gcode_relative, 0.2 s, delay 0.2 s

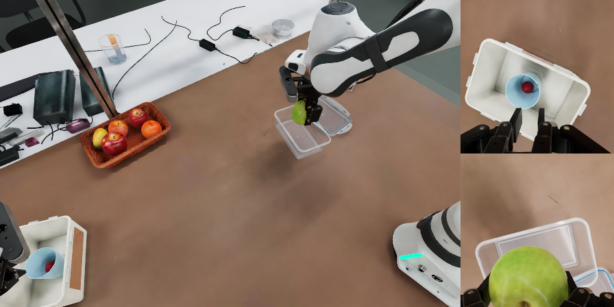R 500 -533 142, 0 -3 -100, 90 -43 2, 80. L 511 327 190, 13 3 -99, -99 -8 -13, 24. Camera 168 -5 773, 46 -31 -83, -57 -82 -1

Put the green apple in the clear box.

T1 G91 G1 X0.4 Y-0.2 Z-0.8 A-0.1 B-0.2 C0.0 S39.6
T2 G91 G1 X-0.6 Y-0.2 Z0.0 A0.0 B0.0 C0.0 S24.4
